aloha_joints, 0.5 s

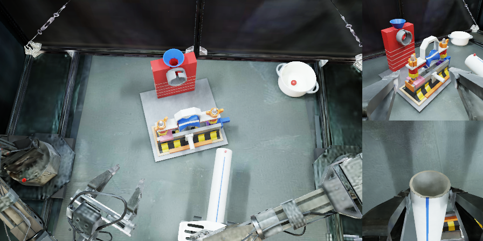R joints 24 27 -15 -7 90 -58, -155 -59 120, 19 -15 -97, 13 98 -12, 43. L joints -50 7 29 73 105 -132, -57 152 245, 89 -46 -7, -46 -89 4, 59. Camera -180 24 943, 36 2 -93, 5 -100 0
[-0.865, 0.115, 0.502, 1.270, 1.835, -2.296, 0.99, 0.417, 0.467, -0.266, -0.115, 1.566, -1.007, 0.72]

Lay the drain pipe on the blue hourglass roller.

[-0.865, 0.115, 0.502, 1.270, 1.835, -2.296, 1.00, 0.376, 0.400, -0.271, -0.197, 1.600, -1.371, 0.00]
